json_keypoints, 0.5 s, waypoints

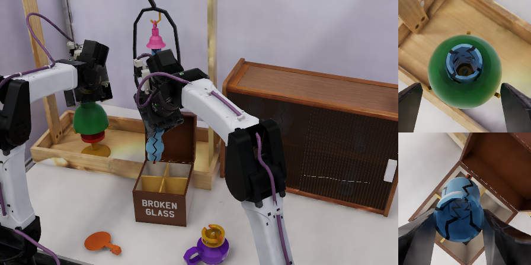R 344 103 248, 47 55 -69, 77 -64 1, 43. L 462 369 225, 65 54 -54, 64 -77 -1, 74. Camera -545 -301 884, 79 26 -55, 31 -95 0
{"right": {"points": [287.3, 36.8, 330.7, 319.7, 123.3, 247.9, 367.7, 83.0, 248.2]}, "left": {"points": [384.4, 303.8, 289.2, 492.0, 332.4, 224.3, 432.0, 404.8, 224.9]}}

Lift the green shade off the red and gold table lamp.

{"right": {"points": [293.5, 41.9, 304.9, 330.2, 119.2, 218.2, 362.0, 92.4, 217.7]}, "left": {"points": [405.3, 318.1, 273.5, 514.3, 345.9, 210.8, 455.2, 418.5, 210.1]}}
